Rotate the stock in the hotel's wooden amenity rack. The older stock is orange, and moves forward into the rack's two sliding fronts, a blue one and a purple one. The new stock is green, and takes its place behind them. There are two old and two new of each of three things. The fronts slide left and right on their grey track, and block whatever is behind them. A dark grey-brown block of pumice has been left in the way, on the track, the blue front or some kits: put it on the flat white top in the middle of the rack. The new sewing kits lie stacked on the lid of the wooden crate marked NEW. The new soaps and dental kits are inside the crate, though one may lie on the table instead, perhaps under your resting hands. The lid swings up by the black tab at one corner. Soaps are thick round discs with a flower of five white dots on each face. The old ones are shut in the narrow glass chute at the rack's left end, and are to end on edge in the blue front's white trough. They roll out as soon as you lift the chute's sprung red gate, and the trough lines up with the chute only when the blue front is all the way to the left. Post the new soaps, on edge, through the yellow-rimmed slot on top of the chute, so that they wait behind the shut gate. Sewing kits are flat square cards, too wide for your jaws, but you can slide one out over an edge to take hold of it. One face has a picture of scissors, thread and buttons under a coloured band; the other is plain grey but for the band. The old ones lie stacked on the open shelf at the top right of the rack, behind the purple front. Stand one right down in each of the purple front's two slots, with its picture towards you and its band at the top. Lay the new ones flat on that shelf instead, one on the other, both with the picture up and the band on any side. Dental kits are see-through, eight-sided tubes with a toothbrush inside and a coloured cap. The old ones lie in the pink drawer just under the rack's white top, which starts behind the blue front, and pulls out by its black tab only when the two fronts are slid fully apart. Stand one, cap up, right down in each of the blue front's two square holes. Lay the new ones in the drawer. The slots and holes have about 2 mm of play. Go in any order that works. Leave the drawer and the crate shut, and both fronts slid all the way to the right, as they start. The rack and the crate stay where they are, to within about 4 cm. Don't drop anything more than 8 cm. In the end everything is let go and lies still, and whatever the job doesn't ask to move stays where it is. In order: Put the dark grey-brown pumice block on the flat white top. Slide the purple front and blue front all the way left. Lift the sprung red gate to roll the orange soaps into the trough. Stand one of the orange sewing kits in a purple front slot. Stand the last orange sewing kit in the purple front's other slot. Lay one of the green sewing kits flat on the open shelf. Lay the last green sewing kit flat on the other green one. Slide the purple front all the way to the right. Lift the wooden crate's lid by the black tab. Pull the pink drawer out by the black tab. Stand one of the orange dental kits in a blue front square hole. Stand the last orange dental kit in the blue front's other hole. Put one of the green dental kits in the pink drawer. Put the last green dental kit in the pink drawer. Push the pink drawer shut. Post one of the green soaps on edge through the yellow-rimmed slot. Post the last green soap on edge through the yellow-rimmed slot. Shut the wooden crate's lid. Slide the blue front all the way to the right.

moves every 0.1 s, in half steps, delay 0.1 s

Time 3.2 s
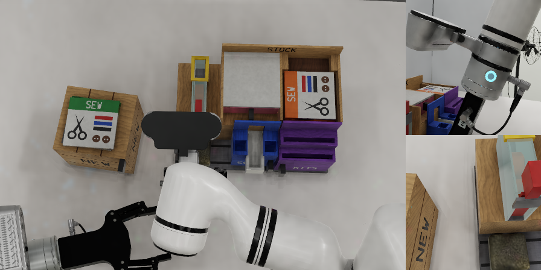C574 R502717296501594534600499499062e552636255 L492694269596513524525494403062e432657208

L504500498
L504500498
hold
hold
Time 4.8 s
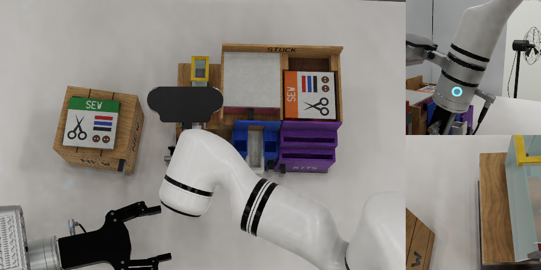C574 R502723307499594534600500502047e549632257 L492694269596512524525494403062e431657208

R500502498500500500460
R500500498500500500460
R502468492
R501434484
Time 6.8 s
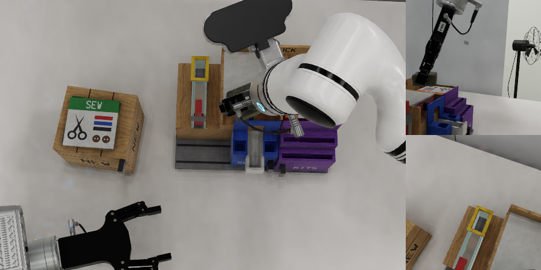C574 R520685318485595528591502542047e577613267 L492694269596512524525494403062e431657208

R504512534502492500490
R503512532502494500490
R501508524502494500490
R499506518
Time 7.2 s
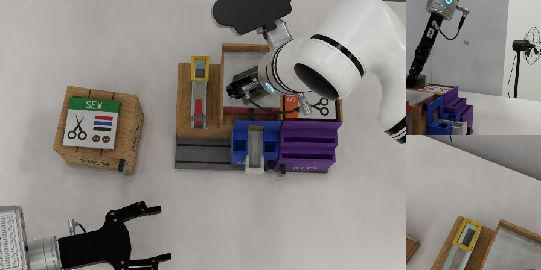C574 R522687325484594529589501546047e576613268 L492694269596512524525494403062e431657208

R499506516500496500490
R499506512
R496504510
R496504510500496502490
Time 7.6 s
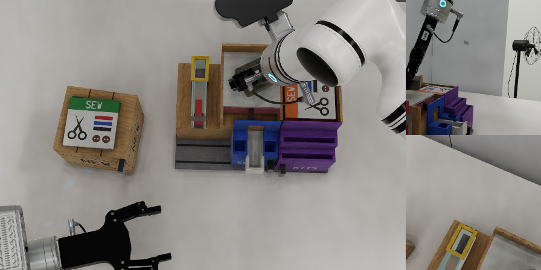C574 R523689328484594529588500548047e574613268 L492694269596512524525494403062e431657208

R497502512
R498502510
R496500504
R494500500
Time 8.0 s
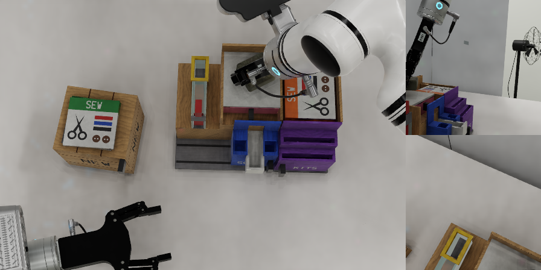C574 R524689331483594529587500549047e573613268 L492694269596512524525494403062e431657208

R496500498
R496500498
R496500498
hold
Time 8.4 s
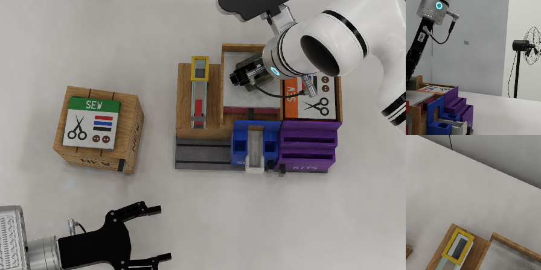C574 R523689331483594529587501549047e573613268 L492694269596512524525494403062e432658207

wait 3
R498512500500498500490 L509490528504488498464
R498524500 L519480555508476496464
R500528498 L521478557508476496475
R502516498500500498514 L521478559508476496493
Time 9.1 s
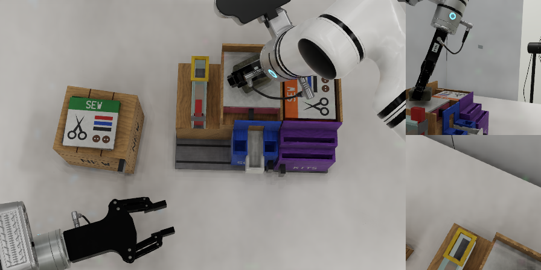C574 R522692331482594529587501550047e573614268 L494692276593510534535496406030e435658205

R502506500500500498514 L523476565510474496500e527504479
R502502500500500498512 L523478557508476496500e519502479
L515478557508474496500
L517476565508472496500
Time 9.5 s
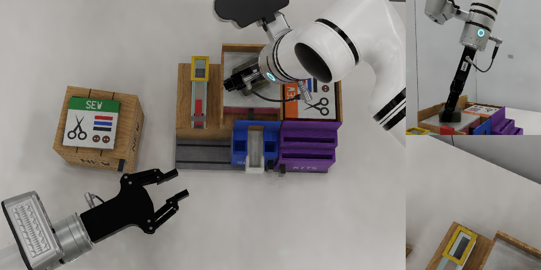C574 R522693330483594529587501550060e572615268 L498688288586506550550501414026e441659201

L523476557508478494500
R506472494 L518478553506476496500
R509442488 L515480555504474498500
R510438496 L508482548502478498500
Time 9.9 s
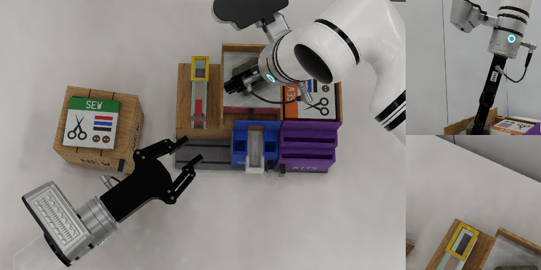C574 R522690329483594528586500550060e574614268 L503684299577501564564503423026e445659199

R531464483 L504488540496480500500
R550480464500502498500 L508490536494480502500
R560490463500504496500 L503490530494480502500
R558498465500502496460 L499496522490482504500
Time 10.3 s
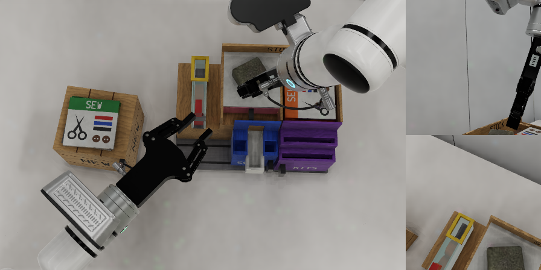C574 R528683323484594529587500550060e582611266 L505682307567503574574502433026e445659196

R560506463500500498460 L499498514486484505500
R568510461498502498460e559524467 L497500512484486509500e442492501
R545506476498502498471e533518478 L494502508490492506500e442494509
R541516478500500500483 L488504507490492508500
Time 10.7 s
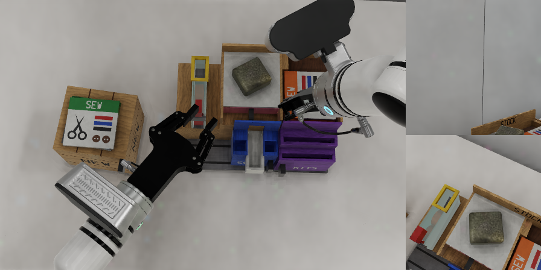C574 R539684316485595528587499550010e593614261 L506681310559513580581498441026e439657195

R547522470 L494504504484488507500
R564530465500500502500 L494496506485490513500
R541518480 L482502511490492510500
R541518480498500502500 L488502511490492508500e476486553
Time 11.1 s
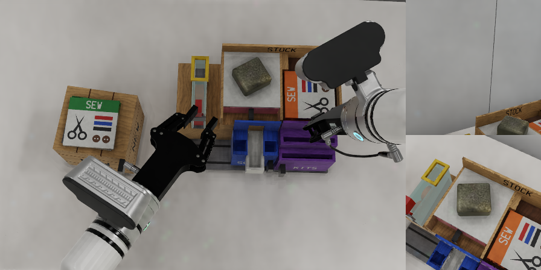C574 R548688310484595528586499551000e602618254 L505682310552524582585495448026e422653209

R547522472500498504500 L498502504484490507500e492492552
R564532463500500504500 L506496502480490505500
R541520478 L502498504488492503500
R537526482500498504500 L504498502482490505500
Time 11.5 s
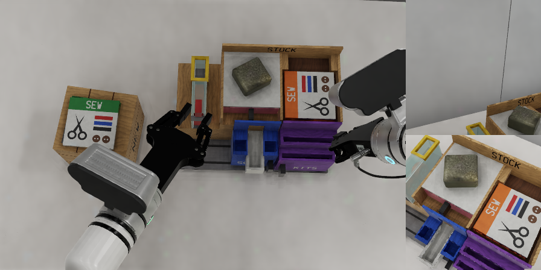C574 R558694304481594527585502552000e610621244 L504683311544536582589494455026e420651222

R539536480500494506500 L502502502472484507500
R537530482 L510494502482492503500
R516528499500500506500 L512498499482492503500
R504538508502494510500 L502502504474484509500
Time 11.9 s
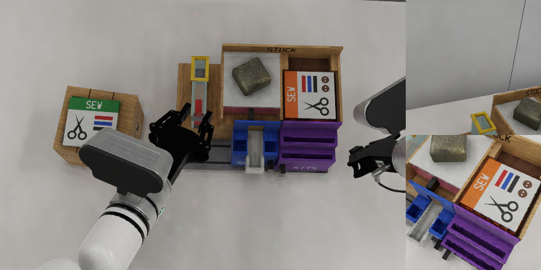C574 R562699301478594527583504555000e614623238 L503685312535550579593493463026e425651230

R498556508500498508500 L512496501470482507500
R487562513500500506500 L516500497468484507500
R462540510 L514504497468484509500e576470579
R450518504 L516502497468484509500e572458581
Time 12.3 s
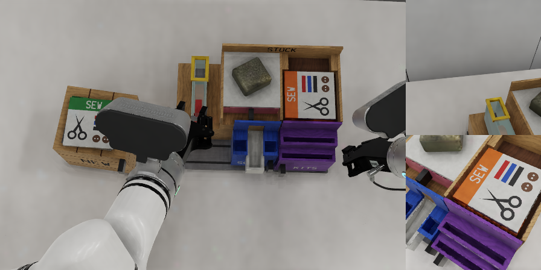C574 R561709304473592527582507556000e611628236 L502686313520568570597493479026e439650243

R432502503 L512498499470486509500
R428500499 L510498498472486509500
R444498499 L512500497480492507500e534458544
R454500500 L512498497486494505500e520456541
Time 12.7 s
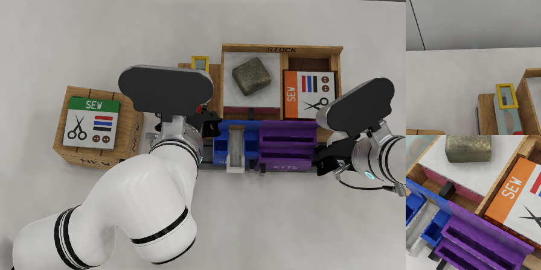C574 R550711304473592528582507556000e606631241 L502687313507583556600497492026e451642255

R460500500 L500498504486492505500
R458498498 L502496504488492505500
R466498500 L504498502490494504500
R472500499 L506498500490496502500e509468522
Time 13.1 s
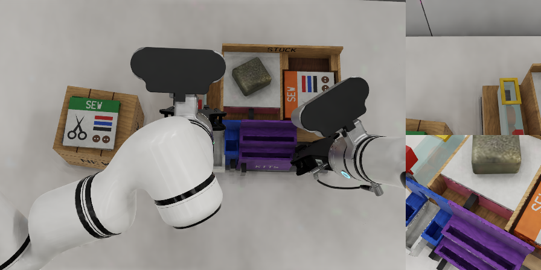C574 R543711304473592528582507556000e602633243 L502687313501588548600500498026e455635261

R482500499 L506498500e497470520
R486500499 L502494506
R486500499 L502496502
R484500499
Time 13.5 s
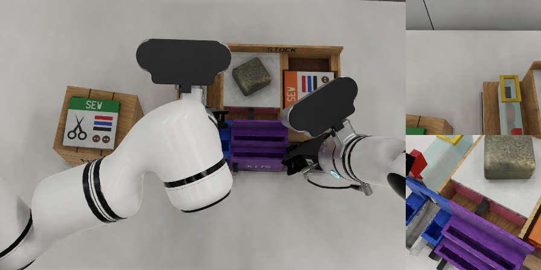C574 R540711304473592528582507556000e600633245 L503687313500590544600501499026e456631264

R484500499 Le492486510
R484500499 Le491482512
R486500499 L500496504
R490500498
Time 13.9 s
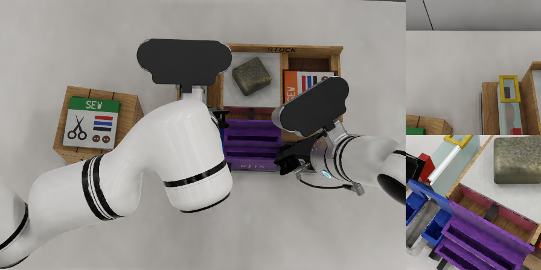C574 R537711304473592528582507557000e599634246 L503687313500590545600501499026e455629265

R494500498
hold
hold
hold
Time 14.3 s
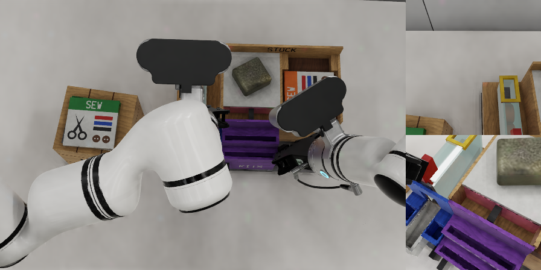C574 R537711304473592528582507557000e598634246 L503687313500589545600501499026e455629265

hold
hold
hold
R510476496 L503526514
R522454493502502502500 L503552530
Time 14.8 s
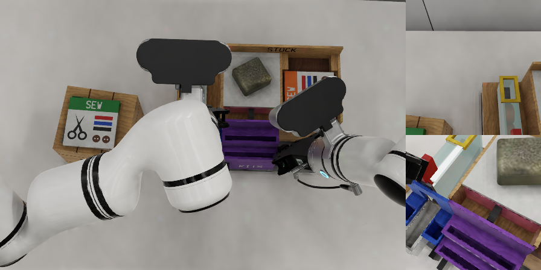C574 R536710304473592527582507557000e599634246 L503688314500589545600501499026e455629265

R524460501 L499544522
R535468516508514506500 L500518506500500498481
R531456529513524515500 L500506500500500498481
R538454542517528515500 L498504498500500500489e492488508
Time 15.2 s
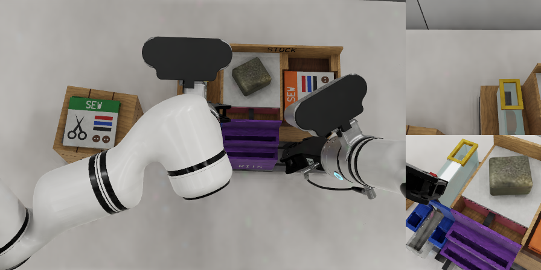C574 R539700305468588534586511550000e604632242 L503694317500589545600500499010e455630264

R538458542517530513500 Le492484510
R530464551516530507500 L500484500
R527472557516530501500 L500468500
R515482565514530495500 L500460500
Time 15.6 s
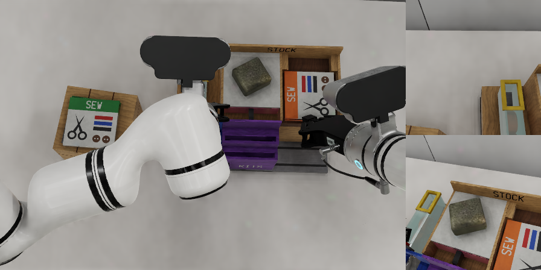C574 R544693314470582549593513534000e606634238 L503692317501589545600500499010e454628265

R509490570512532491500 L500460500
R504494544508518494500 L500476500
R500496536506514494500 L500492500
R508500544506520490500
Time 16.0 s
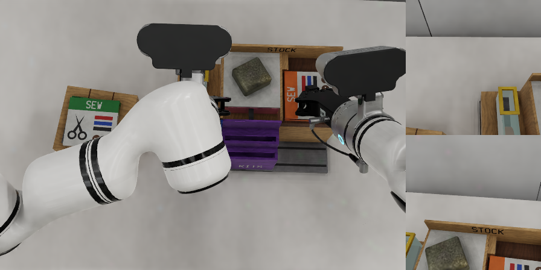C574 R545692324483579558598509518000e599637243 L503686317501589545600500499010e454625267

R500496544508516490500
R499496532506512494500
R505502526504510496500 Le496488506
R505508522502508496500 Le496488506
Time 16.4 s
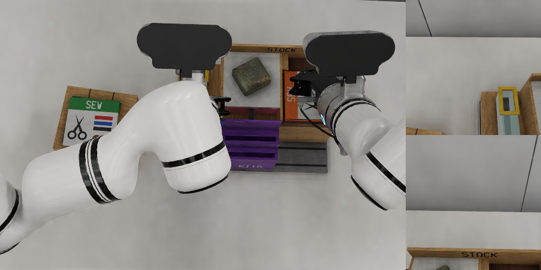C574 R545692332493578562600503507000e591638248 L503686317501589545600500499010e454625267

R505508518502506496500
R503504516
R507504514502504496500
R507504514502506496500
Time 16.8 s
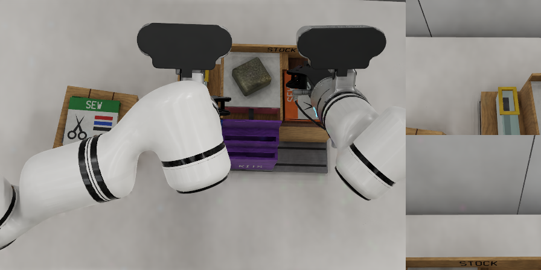C574 R545693335496577563600502504000e588638249 L503686317501589545600500499010e454624268

R505504514
R507504514502504498500
R506502510
R504500504
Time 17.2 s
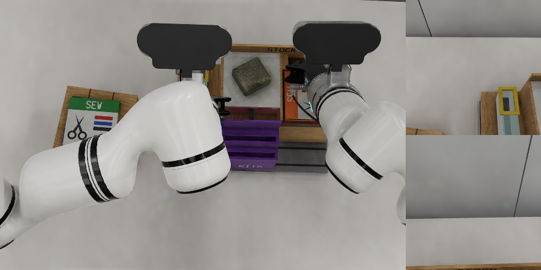C574 R545694337499577564600501501000e586638250 L503686317501589545600500499010e454623268

R506498502
R508498504
R508498504
R508498504
R506498502
R506498502
R504498502
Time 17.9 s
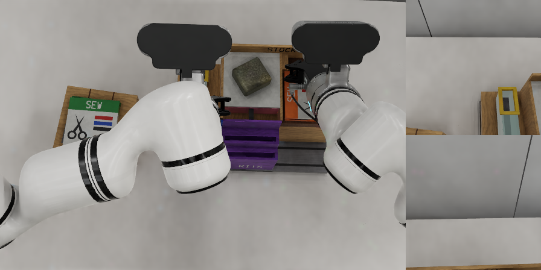C574 R545694337499577564600500501000e586638250 L503686317501589545600500499010e454623268

hold
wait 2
R502512502 L500516498
R502522504 L500532498
R500520498 L500542498
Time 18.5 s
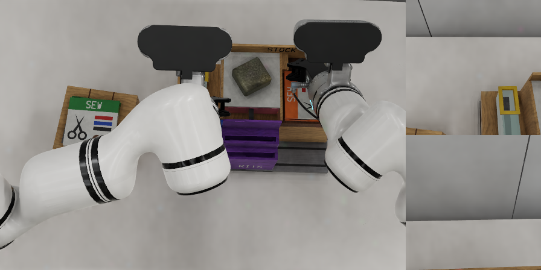C574 R546695338500577564600500500000e586638250 L503688317501589545600500499010e453624268

R496508492 L500542498
R497502478 L500526498500498500513
R496504462 L500510498500498500513
R500506456 L500502500500500500509
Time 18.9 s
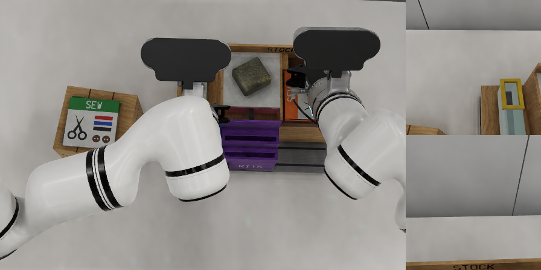C574 R546696336499576565600500501000e586640248 L504694317501589545600500499016e453627266

R500508456
R501492474 L499474488500498498500e494484508
R500478490 L499448474e493476512
R500474502 L501452480500500498500
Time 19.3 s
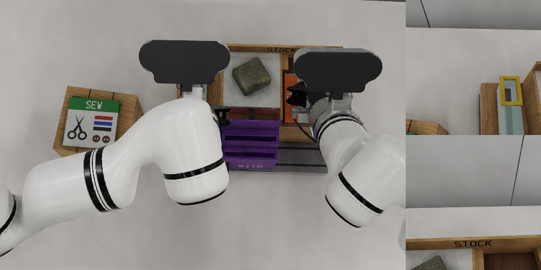C574 R546694329500577564600500500000e589640246 L504689314501589545600499500021e452626267

R512464509492498504500 L503478488500494490500
R527450515484496511500e523460525 L509492488497488482500
R539434522483498513500 L510494490497488480500
R522462509488498509500 L506496494497492488500
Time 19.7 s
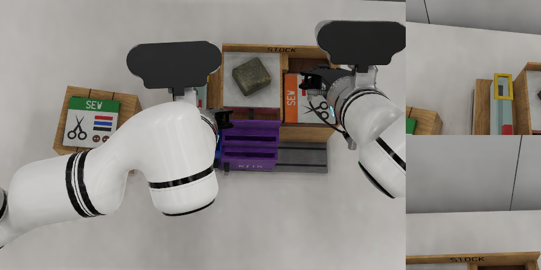C574 R550687331495581558600505502000e591636249 L505686311507589544599490505021e451626267

R506484506 L510498492497488482515
R498502498 L517496487497482470515
L521498483494482466510
L521500485494482466500
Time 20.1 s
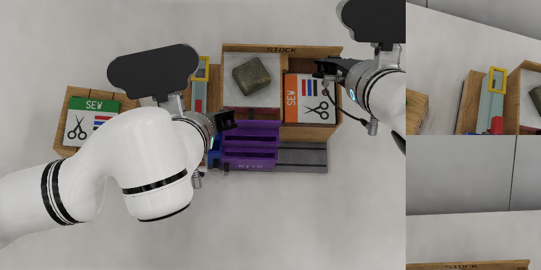C574 R552683332492583556600508502000e593632251 L508685309517588543595474515035e446630264

L523502487496482466500
L523504487496482466500
L525506487496482464500
L526508489496482464500
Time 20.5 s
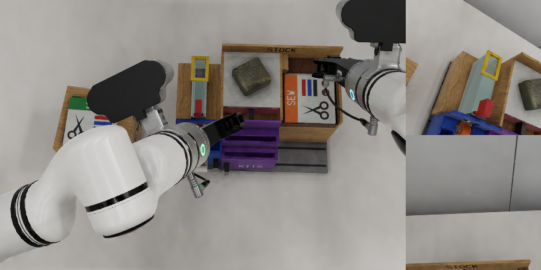C574 R551683332492583556600508503000e593632251 L513685307533583544583452528036e441638257

L526514491496482464500e472538451
L528514491496484464500e472534449
L526514495496484466500
L526516497496484464500
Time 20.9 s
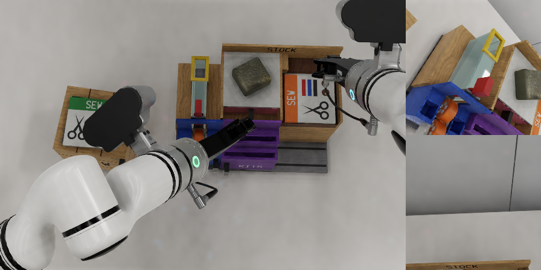C574 R551683332492583556600508503000e593632251 L520687305549573548562432539036e435647245

L532520493496484462500
L528524497496484464500
L530524497496484464500e487520445
L530524499496484464500e488514453
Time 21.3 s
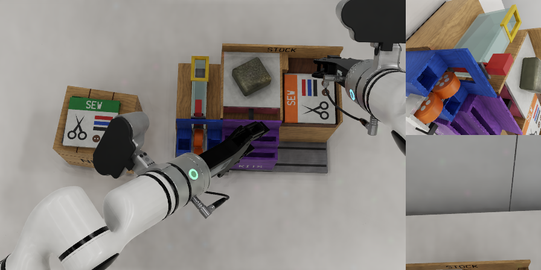C574 R551683332492583556600508503000e593632251 L526691304560561552540421546036e434654232

L522522501499488468500
L520518501497490472500
L520514499497490476500
L512508499499494486500
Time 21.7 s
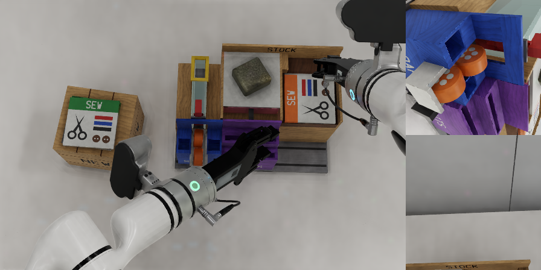C574 R552683332492583556600508503000e593632251 L531695304568548556519415550036e433656225

L510506500500496490500e500500496
L510506502499496488500e498500500
L508510502500496490500
L506508502499496488500
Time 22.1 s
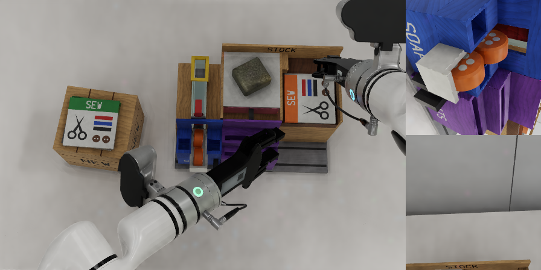C574 R552683332492583556600508503000e593632251 L533697304570542558509414551036e434657222

L512506497497496488500
L510508500497496488500
L508504500500496492500
hold
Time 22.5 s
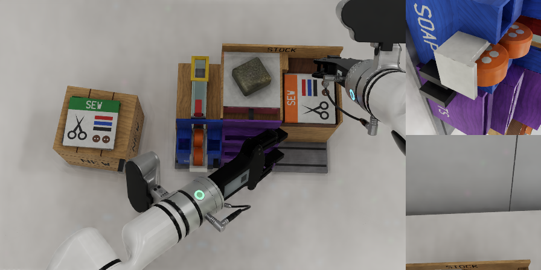C574 R552683332492583556600508503000e593632251 L535698304571537560501414552036e435658221

hold
hold
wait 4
R488516505506502496500 L496492492498498502500
R478530509512504491500 L493486484
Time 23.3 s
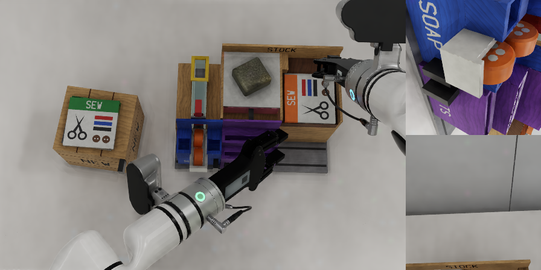C574 R552684333493582556600507502000e593632251 L535698304571537560501414552036e436658220

R470534505510502494500 L495484482496498502500
R476522505508502496500 L493492486
R486518507506502496500 L498494494
R488518505
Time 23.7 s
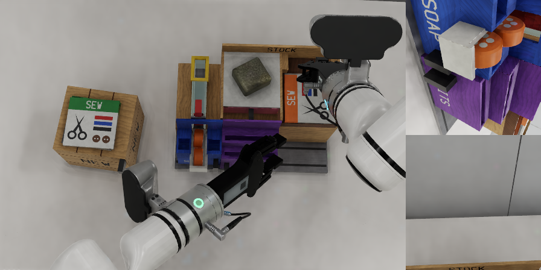C574 R548689334499579562600501500000e588637250 L534695301570539560501415553036e436659216

R492516504
R492514502502502500500
R492512502
R492512502
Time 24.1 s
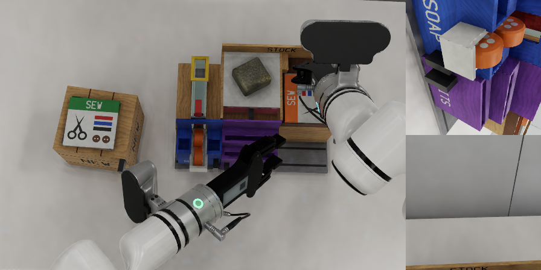C574 R547693335500578563600500500000e586638250 L534695301569539560501415553036e436658216

R494510504502500500500 Le490496510
R494510502 Le489496513
R494506500
hold
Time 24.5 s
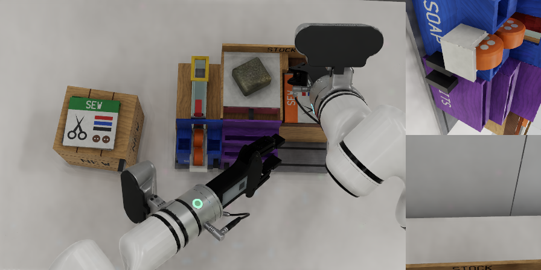C574 R547694336500577564600500500000e586639249 L534696301569539561502415553036e435658217

hold
hold
hold
hold
